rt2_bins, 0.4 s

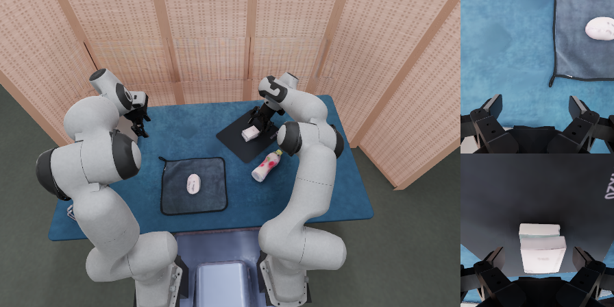R 671 -208 42, -27 51 -82, -88 -47 0, 85. L 578 299 213, 0 -28 -96, -100 0 0, 85. Camera -183 -26 1176, 53 -3 -85, -6 -100 0

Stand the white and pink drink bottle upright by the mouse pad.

0 128 120 154 128 128 130 1 128 128 128 128 128 128 1
